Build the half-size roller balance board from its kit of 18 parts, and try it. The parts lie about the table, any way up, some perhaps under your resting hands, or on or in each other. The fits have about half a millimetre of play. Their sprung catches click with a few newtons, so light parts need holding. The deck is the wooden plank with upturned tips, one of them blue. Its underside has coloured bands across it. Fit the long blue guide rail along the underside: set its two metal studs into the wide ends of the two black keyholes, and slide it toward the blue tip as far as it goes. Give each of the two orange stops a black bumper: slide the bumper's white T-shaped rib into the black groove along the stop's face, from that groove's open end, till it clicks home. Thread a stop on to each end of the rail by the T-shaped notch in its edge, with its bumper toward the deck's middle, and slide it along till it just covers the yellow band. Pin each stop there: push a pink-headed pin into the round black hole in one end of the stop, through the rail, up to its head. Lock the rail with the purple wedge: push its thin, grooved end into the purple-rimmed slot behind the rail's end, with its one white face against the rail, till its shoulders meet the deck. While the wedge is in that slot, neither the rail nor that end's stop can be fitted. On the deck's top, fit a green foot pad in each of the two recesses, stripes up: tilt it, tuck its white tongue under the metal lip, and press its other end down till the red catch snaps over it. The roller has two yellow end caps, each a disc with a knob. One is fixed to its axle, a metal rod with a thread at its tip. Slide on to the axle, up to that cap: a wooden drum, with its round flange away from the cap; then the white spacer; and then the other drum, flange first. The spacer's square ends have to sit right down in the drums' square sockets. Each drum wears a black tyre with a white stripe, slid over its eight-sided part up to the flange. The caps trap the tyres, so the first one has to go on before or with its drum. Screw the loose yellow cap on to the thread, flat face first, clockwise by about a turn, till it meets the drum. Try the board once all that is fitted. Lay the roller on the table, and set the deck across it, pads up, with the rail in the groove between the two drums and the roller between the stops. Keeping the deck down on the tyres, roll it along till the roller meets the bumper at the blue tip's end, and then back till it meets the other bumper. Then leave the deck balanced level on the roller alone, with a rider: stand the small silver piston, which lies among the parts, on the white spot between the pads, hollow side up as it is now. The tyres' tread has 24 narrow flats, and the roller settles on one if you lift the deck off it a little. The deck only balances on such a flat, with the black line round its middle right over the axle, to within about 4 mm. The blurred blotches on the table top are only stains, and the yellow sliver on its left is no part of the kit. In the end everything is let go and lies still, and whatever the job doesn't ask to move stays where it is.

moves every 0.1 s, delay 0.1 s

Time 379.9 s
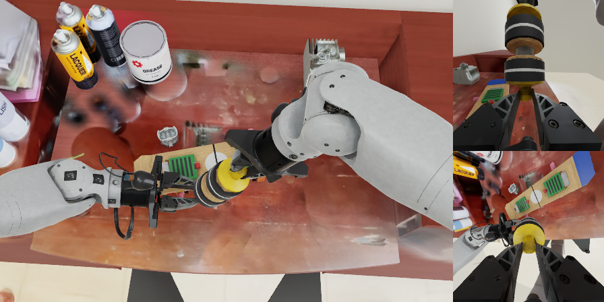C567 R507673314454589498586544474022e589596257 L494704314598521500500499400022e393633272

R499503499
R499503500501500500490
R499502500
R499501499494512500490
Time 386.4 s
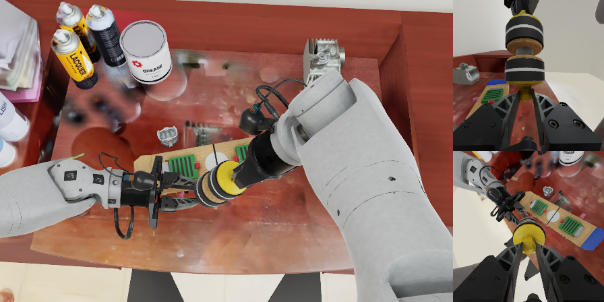C567 R507676314455589498563533571022e543578246 L494704314598521500500499400022e393633272

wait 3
R499499500500500500531
R499499500500500500531
R500500501500500500524
R501500501500500500506
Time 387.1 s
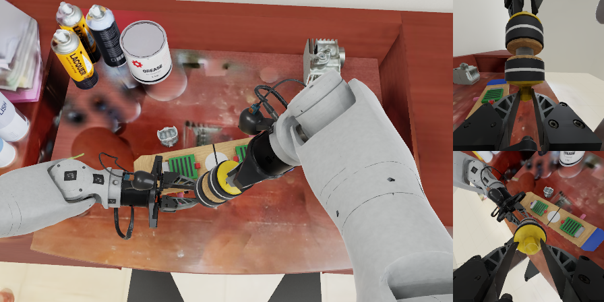C567 R507675314454589499562533571049e543578246 L494704314598521500500499400022e393633272

hold
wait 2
R501500501507487500500
R501501500514474501500
R499500499515470502500
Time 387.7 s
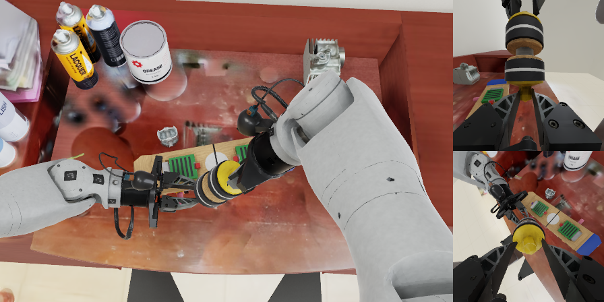C567 R507675315455589500547524585052e545578246 L494704314598521500500499400022e393633272

R499500498514470501500e523501506
R499500499515470501500e525502506
R497499501516469503500
R499500500515469502500
